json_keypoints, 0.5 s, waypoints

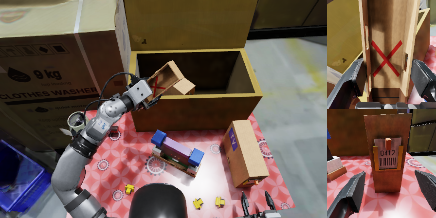R 149 -337 99, 100 7 0, 7 -100 -1, 79. L 419 37 392, 71 -67 -24, -68 -56 -47, 62. Camera 3 0 899, 55 1 -83, 0 -100 0
{"right": {"points": [29.0, -345.2, 99.3, 145.5, -287.9, 99.5, 151.9, -386.8, 98.4]}, "left": {"points": [334.0, 117.3, 420.6, 390.8, 14.6, 372.8, 446.8, 60.1, 411.2]}}

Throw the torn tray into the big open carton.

{"right": {"points": [28.9, -345.3, 99.3, 145.3, -287.6, 99.6, 151.9, -387.1, 98.5]}, "left": {"points": [374.7, 101.7, 427.0, 465.5, 20.7, 422.5, 486.0, 53.3, 436.3]}}
